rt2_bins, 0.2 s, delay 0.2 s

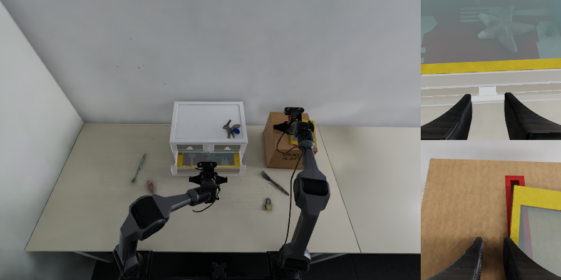R 572 -375 202, 64 -8 -76, -7 -100 4, 17. L 358 9 110, 68 0 -73, 0 -100 0, 28. Camera -100 12 1055, 57 -1 -82, 1 -100 2

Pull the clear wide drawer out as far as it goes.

0 128 128 128 128 128 128 211 106 128 129 128 128 128 211
